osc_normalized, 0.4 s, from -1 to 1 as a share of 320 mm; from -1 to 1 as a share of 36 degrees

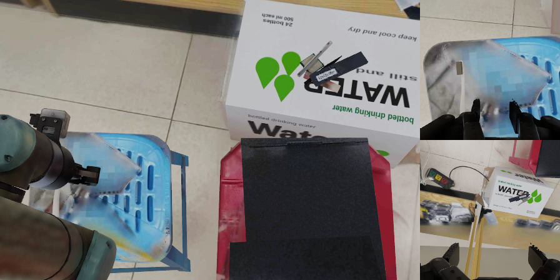R 377 -363 872, 50 0 -87, -2 100 -1, 88. L 376 324 335, 10 0 -100, -12 -99 -1, 41. Camera 146 -8 1285, 30 9 -95, 2 -100 -9

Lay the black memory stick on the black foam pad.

[0.000, 0.000, 0.000, 0.000, 0.000, 0.000, -1.00, 0.318, -0.309, -0.069, 0.023, 0.038, -0.345, 0.07]
